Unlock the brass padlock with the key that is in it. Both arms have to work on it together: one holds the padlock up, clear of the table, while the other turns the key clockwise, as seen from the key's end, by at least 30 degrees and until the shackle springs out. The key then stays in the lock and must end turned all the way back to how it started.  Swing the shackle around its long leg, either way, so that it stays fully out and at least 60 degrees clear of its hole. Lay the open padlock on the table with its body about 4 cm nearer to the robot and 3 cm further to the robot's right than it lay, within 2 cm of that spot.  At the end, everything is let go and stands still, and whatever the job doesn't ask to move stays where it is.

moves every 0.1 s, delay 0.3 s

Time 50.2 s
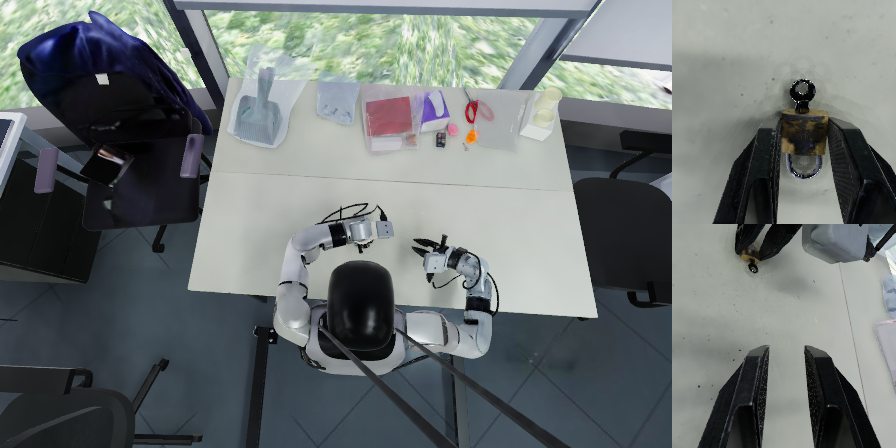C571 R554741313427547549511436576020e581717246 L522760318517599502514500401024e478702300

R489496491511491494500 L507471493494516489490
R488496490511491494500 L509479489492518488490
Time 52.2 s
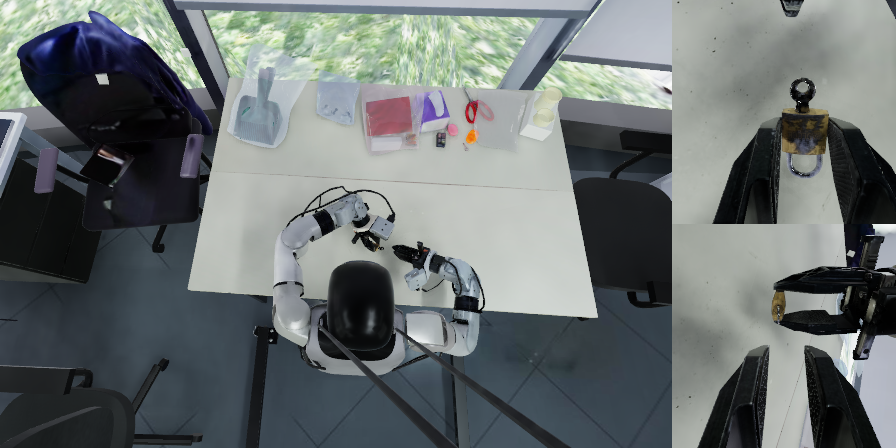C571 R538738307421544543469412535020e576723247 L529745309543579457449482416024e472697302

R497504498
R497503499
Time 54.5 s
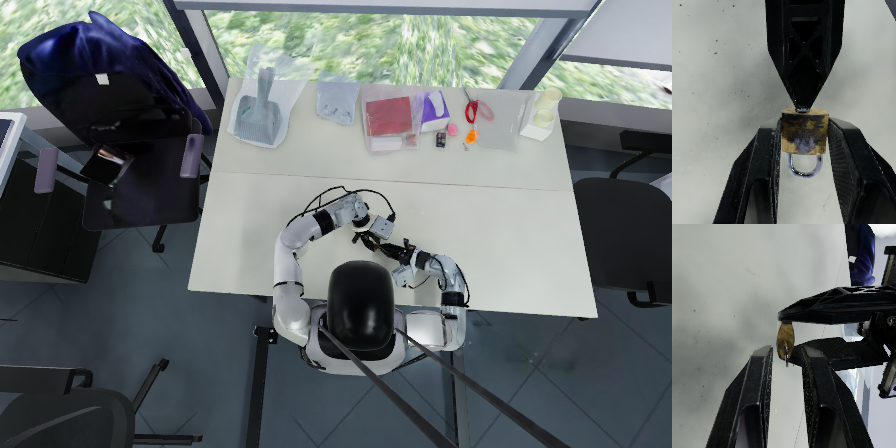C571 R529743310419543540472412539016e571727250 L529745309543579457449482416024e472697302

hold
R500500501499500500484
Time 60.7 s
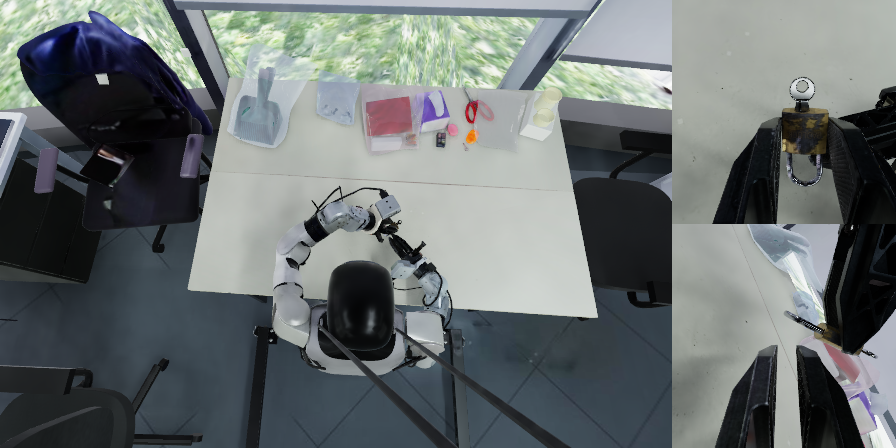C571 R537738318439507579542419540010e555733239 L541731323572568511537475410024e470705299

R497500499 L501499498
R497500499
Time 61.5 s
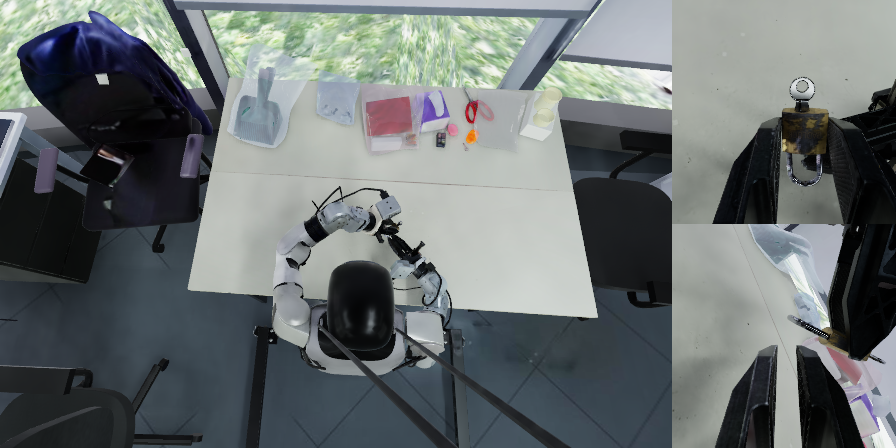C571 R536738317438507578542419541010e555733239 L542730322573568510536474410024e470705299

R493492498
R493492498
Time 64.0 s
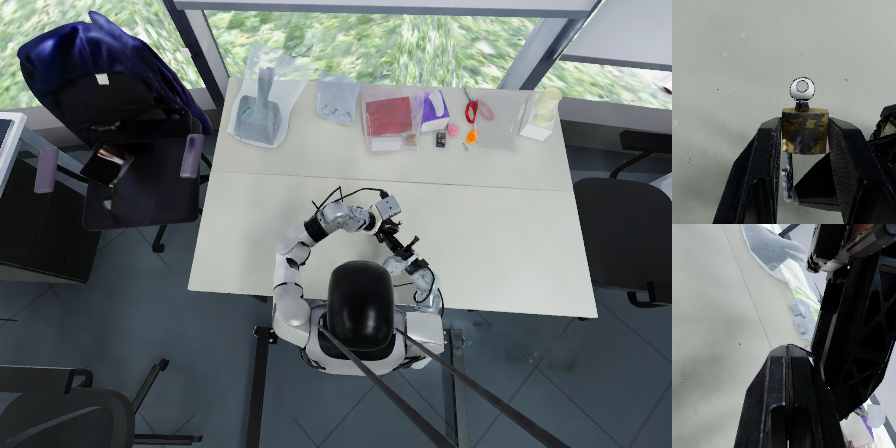C571 R531732318439508579542419541000e551733237 L542730322573568510536474410024e470705299

R540496495501505502500
R542498498501505501500
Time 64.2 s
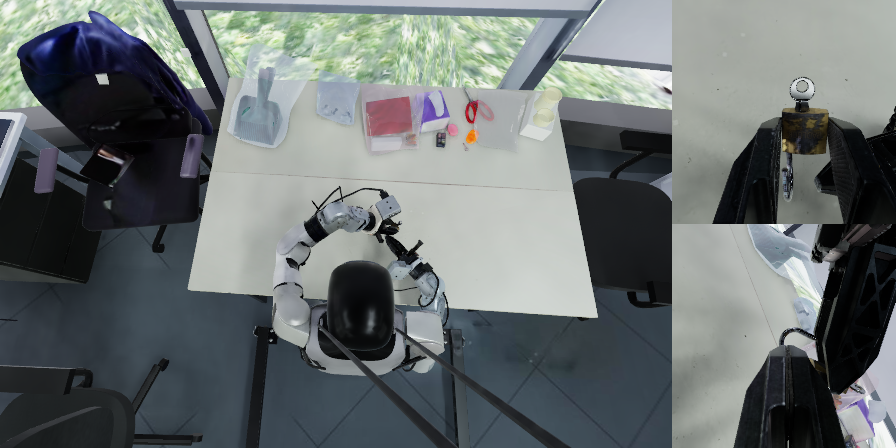C571 R535732314439509579541419541000e554732235 L542730322573568510536474410024e470705299

R544499500501506501500 L497507496500500506490
R547500502501507501500 L493515491499501512490
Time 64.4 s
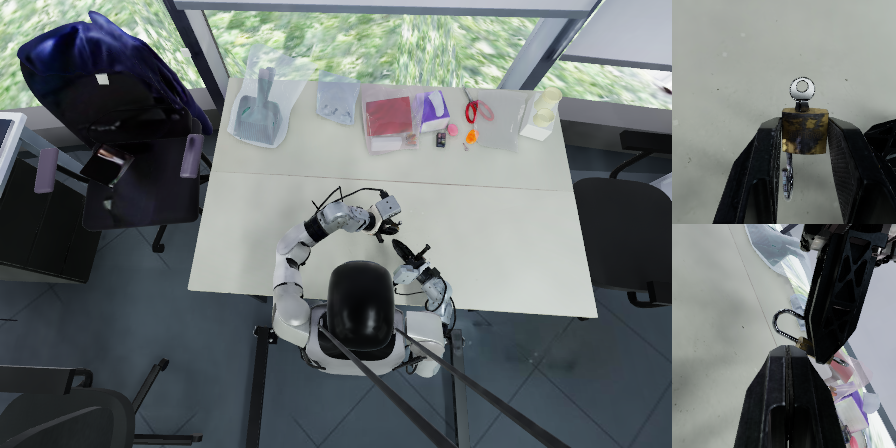C571 R541732313440508579542419540000e557731233 L542730322573568510536474410024e470705299

R545499503501508501500 L490519487498501515490
R545502506501510502500 L490520485498502516490
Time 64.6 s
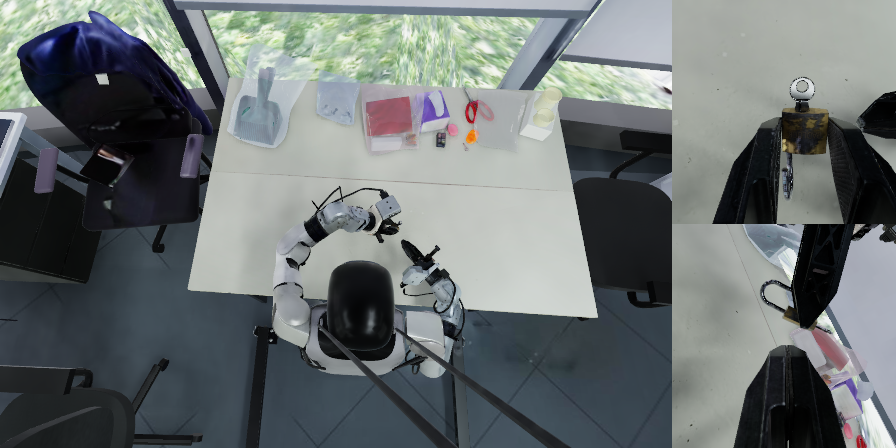C571 R547732312441508581543419540000e561730234 L541731323572568511537476410024e470705299

R546505509501511501500 L489520486499502516490
R544506510501511501500 L489519486499502516490e504493503
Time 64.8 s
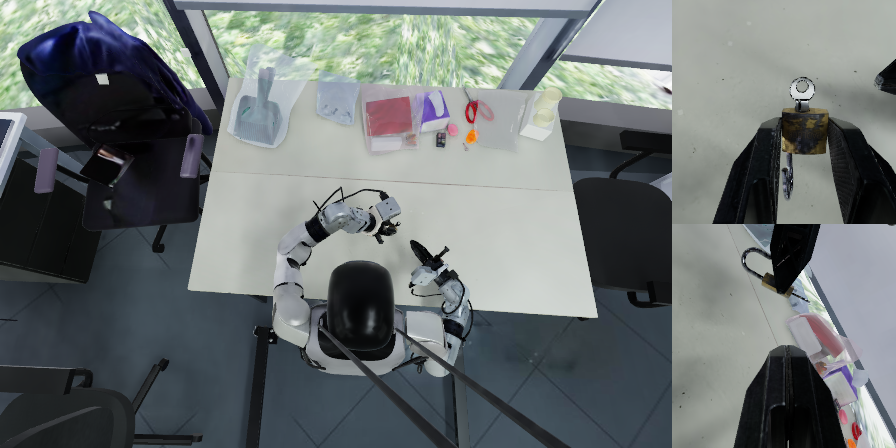C571 R554733313444509582544419538000e564729234 L540734321566574511539478411024e471705299

R531503506501508500500 L488522484499502518490e506492503
R518500502501505500500 L486527482498502521490
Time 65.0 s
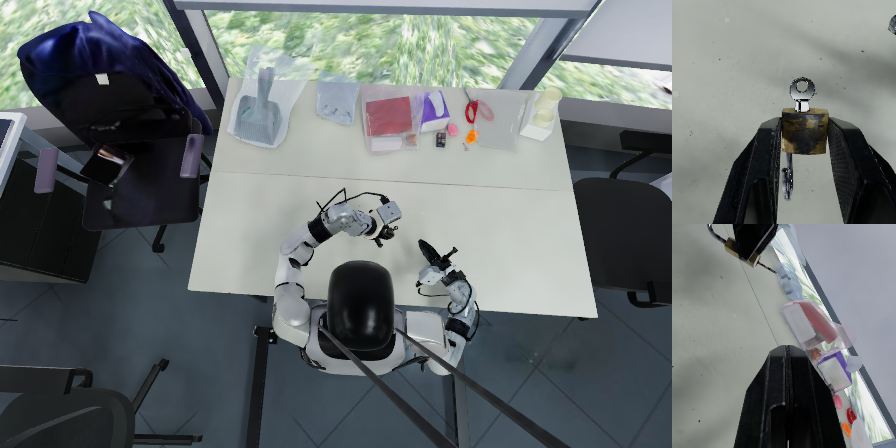C571 R560734314448508585546419536000e566728236 L538737319560580511541481411024e472705299

R511497500501503500500 L486531482497501522490
R509496500 L486530483497502521490
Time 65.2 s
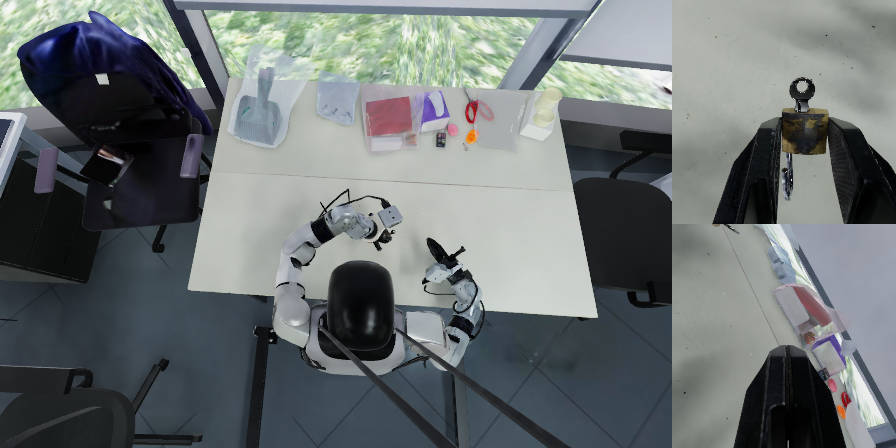C571 R565736315451508587548419534000e567728238 L536740317551585511542486410024e473705300

R508496500 L488524487498502517490
R508496500 L490520491499502513490
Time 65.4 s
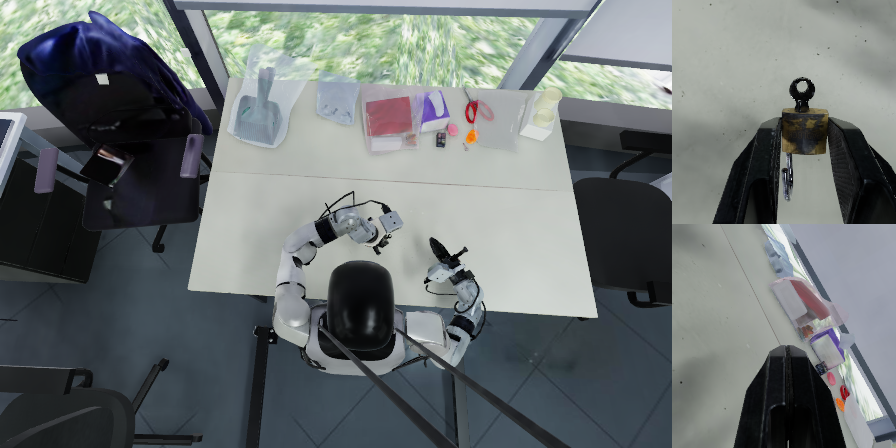C571 R566736315452508587548420534000e567728238 L534746315541591511543491410024e476704300

R507497500 L492518494500501510490
R504498499 L494516494500501508490
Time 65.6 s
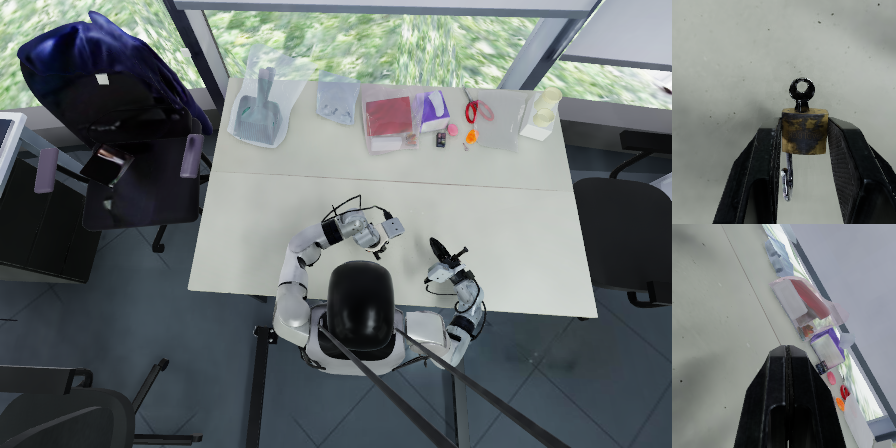C571 R566736315452508587548419534000e568728238 L533750312532594509543493410024e478704299

R502499499 L495514494499501507490
L496512495499501506490
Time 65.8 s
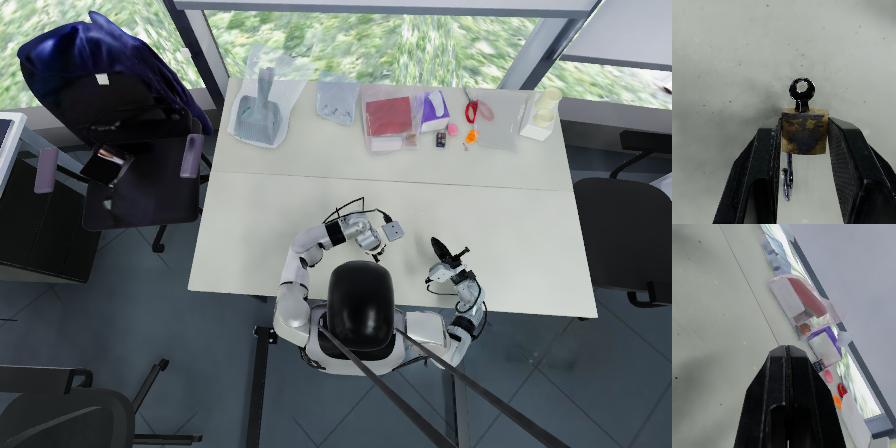C571 R567735315453508588549419533000e568728238 L531753312526596509544497410024e479705299

L496511496499501505490
L496511497500501505490
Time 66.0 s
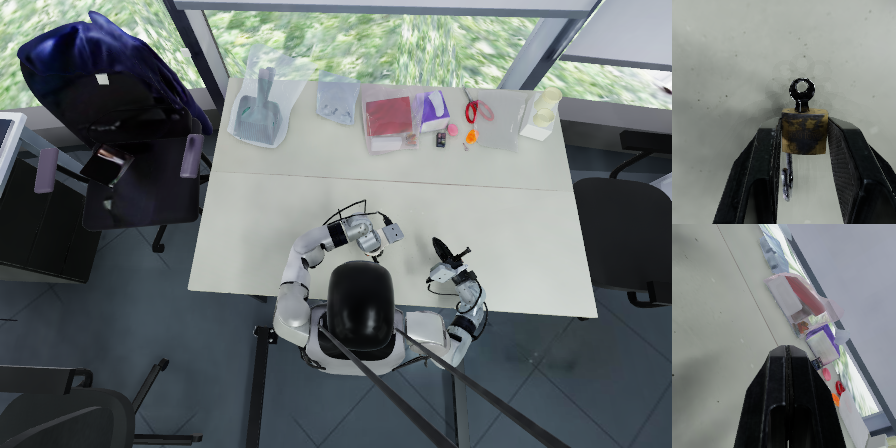C571 R568735315454508588549419533000e568727238 L530755311523597509544498410024e480705299

L496511497500501505490
L497510497500501505490
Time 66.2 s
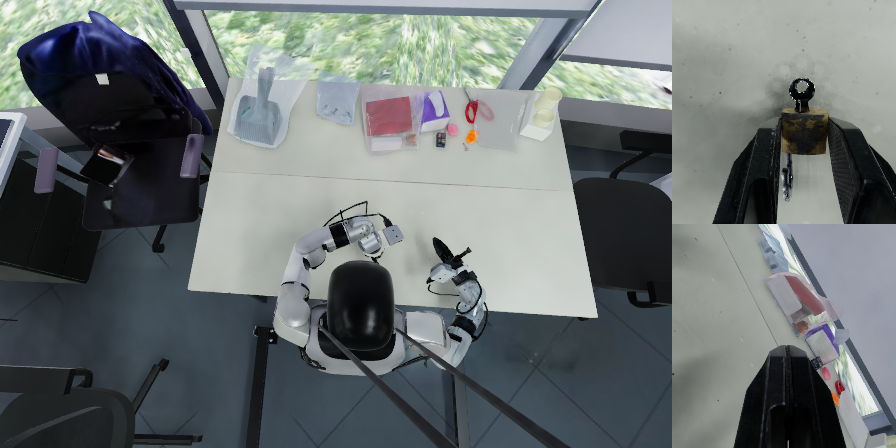C571 R568735315454507588549419532000e568727238 L530757310521597508544498410024e481706298

L497507498500501504490
L497505499
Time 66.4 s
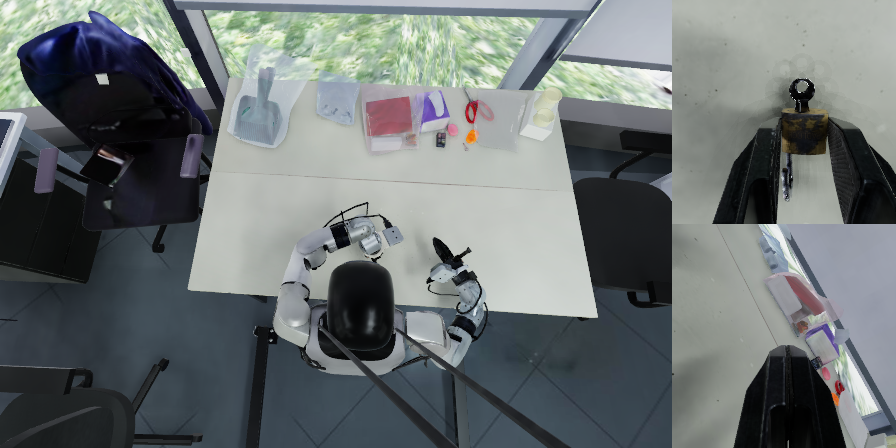C571 R568735315454507588549419532000e568727238 L530758310519598508544499410024e482706298

L498503499
L498502499
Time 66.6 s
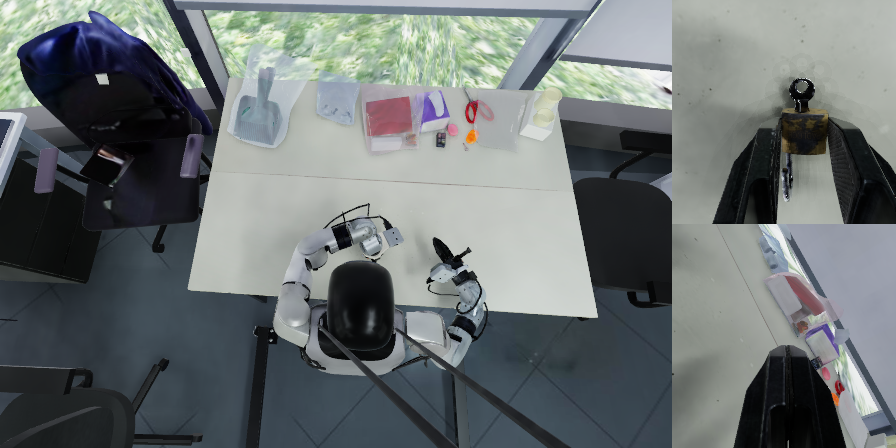C571 R568735315454507588549419532000e568727238 L529759310517598508544500410024e482706298

L498502499
L499502499
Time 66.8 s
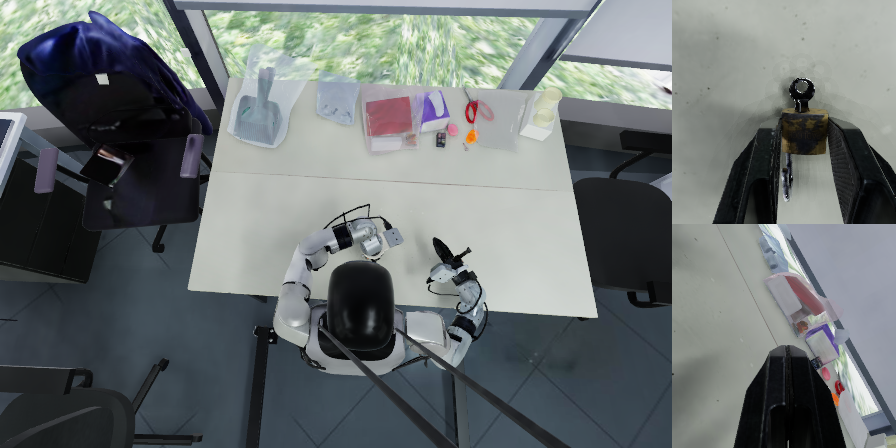C571 R568735315454507588549419532000e568727238 L529760310517598508544500410024e483706298

L499501499
hold
hold
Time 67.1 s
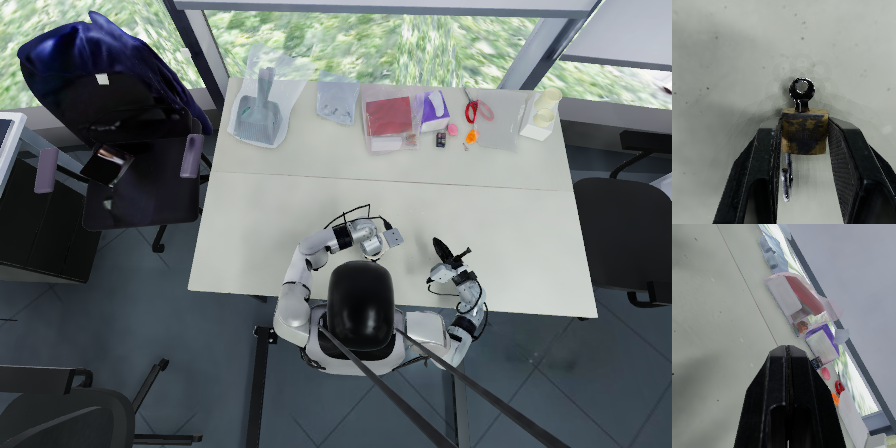C571 R568735315454507588549419532000e568727238 L529760310516598508544500410024e483706298

hold
R500500500500500500526 L499500500500500500524
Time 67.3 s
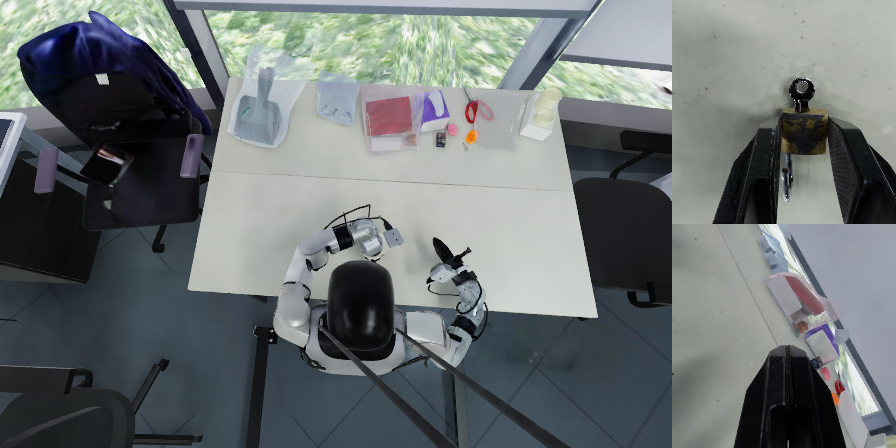C571 R568735315454507588549419532000e568727238 L529760310516598508544501410024e483706298

R500500500500500500526 L500500500500500500524
R500500500500500500519 L500500500500500500518
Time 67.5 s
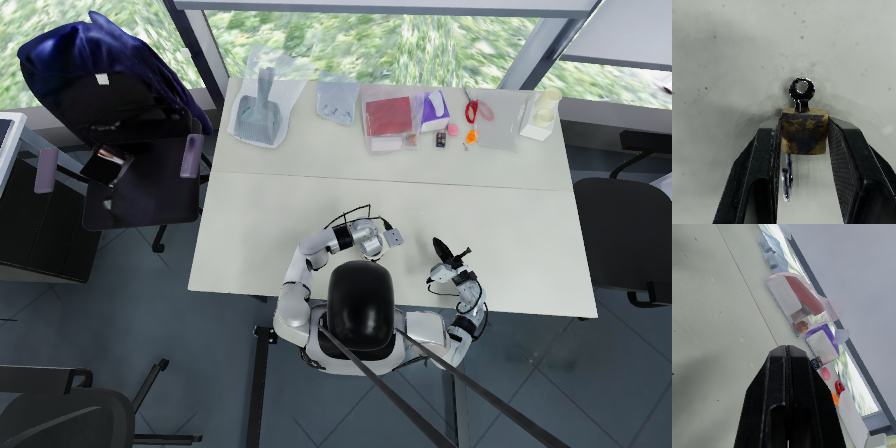C571 R568735315454507588549419532000e568727238 L529760310516598508544501410024e483706298

hold
hold
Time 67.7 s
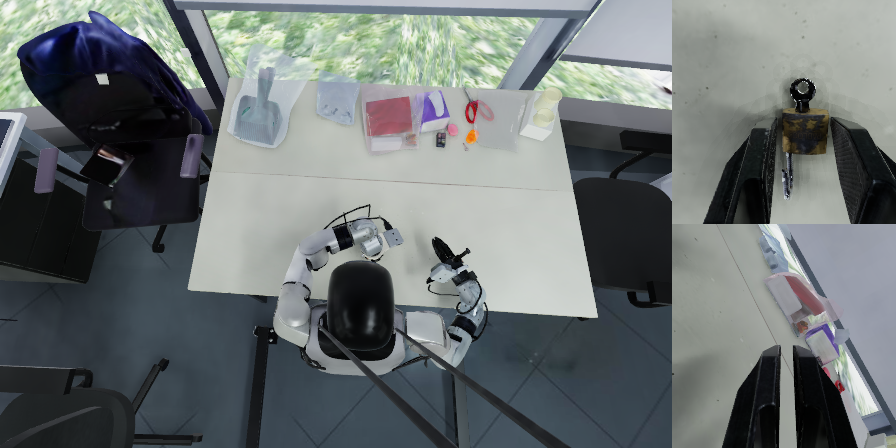C571 R568735315454507588549419532022e568727238 L529760310516598509543501410045e483706298

hold
hold
